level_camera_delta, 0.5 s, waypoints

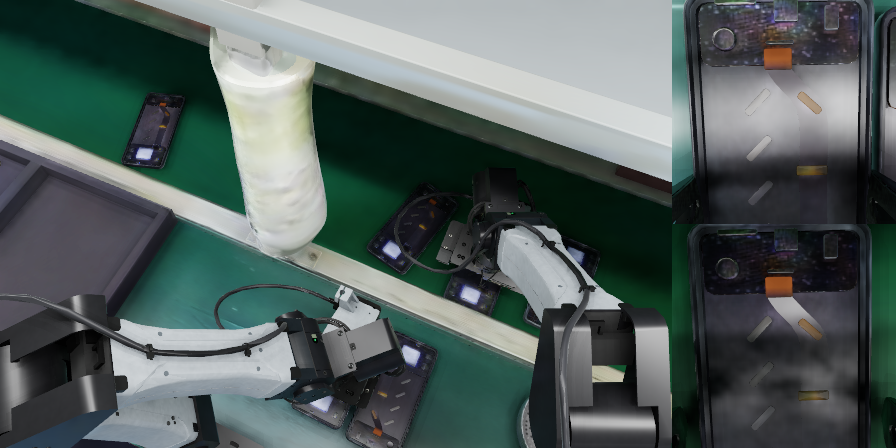R 241 812 385, 14 94 30, 91 -1 -42, 96. L 5 801 217, 15 94 31, 90 -1 -43, 80. Camera 825, 0 87 49, 100 0 0

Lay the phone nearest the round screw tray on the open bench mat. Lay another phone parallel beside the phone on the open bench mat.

R500502499500500500468 L494507498499499502515
